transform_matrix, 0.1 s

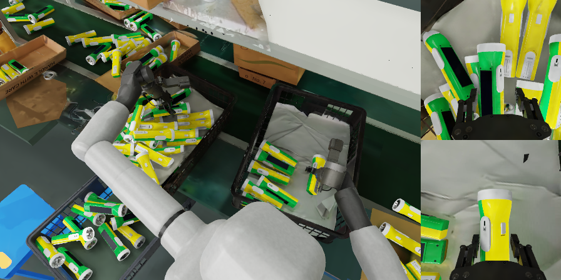R 573 16 50, 48 16 -86, 33 -94 1, 48. L 389 654 115, 40 -5 -91, -56 -80 -20, 57. Camera -77 17 1030, 41 36 -84, 67 -74 1
right matrix: 0.811 0.332 0.482 0.573 0.290 -0.943 0.162 0.016 0.508 0.008 -0.861 0.050; gripper: 0.048
left matrix: 0.727 -0.558 0.401 0.389 -0.592 -0.804 -0.046 0.654 0.348 -0.204 -0.915 0.115; gripper: 0.057

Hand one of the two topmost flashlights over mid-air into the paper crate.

right matrix: 0.812 0.337 0.477 0.570 0.294 -0.941 0.164 0.019 0.504 0.007 -0.863 0.035; gripper: 0.026
left matrix: 0.740 -0.553 0.382 0.402 -0.576 -0.815 -0.063 0.657 0.346 -0.174 -0.922 0.085; gripper: 0.056
